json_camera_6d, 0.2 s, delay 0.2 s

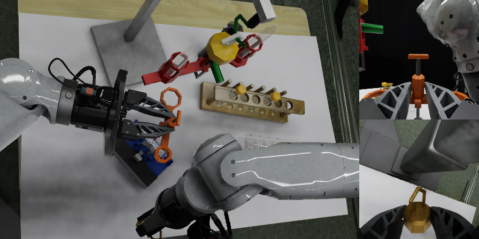R -61 197 836, -53 49 69, -67 27 -70, 34. L -21 6 759, 95 20 24, -13 94 -30, 16. Camera 924, 37 -24 -90
{"right": {"position": [-0.061, 0.197, 0.836], "rotation": [0.527, 0.830, -0.184, -0.666, 0.268, -0.696], "gripper": 0.034}, "left": {"position": [-0.021, 0.006, 0.759], "rotation": [0.289, -0.257, -0.922, -0.127, 0.945, -0.303], "gripper": 0.016}}

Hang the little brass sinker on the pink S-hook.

{"right": {"position": [-0.042, 0.198, 0.841], "rotation": [0.420, 0.828, -0.371, -0.728, 0.064, -0.682], "gripper": 0.000}, "left": {"position": [-0.021, 0.006, 0.759], "rotation": [0.288, -0.257, -0.923, -0.126, 0.945, -0.303], "gripper": 0.000}}
